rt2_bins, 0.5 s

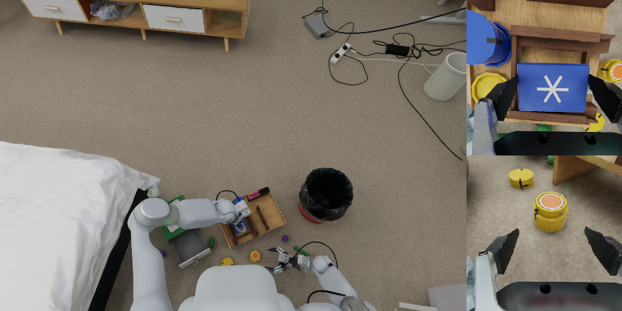R 293 -162 43, 23 83 -50, 96 -27 0, 85. L 458 -37 150, 11 -26 -96, -90 -44 2, 86. Camera 46 -5 1562, 50 0 -87, -3 -100 -1

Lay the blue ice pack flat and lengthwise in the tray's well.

0 128 128 128 128 128 128 38 131 121 123 129 127 117 140
